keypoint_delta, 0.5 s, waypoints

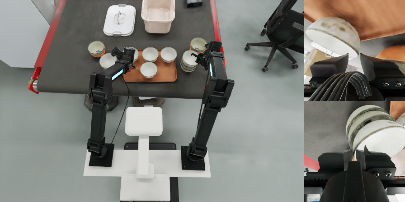R 296 834 604, -9 83 55, -89 -31 32, 7. L -198 870 662, -28 62 73, -71 37 -59, 25. Camera 937, -1 93 37, 100 1 0

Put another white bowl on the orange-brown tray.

R480425494490497505501502499 L467386489516519491540516494
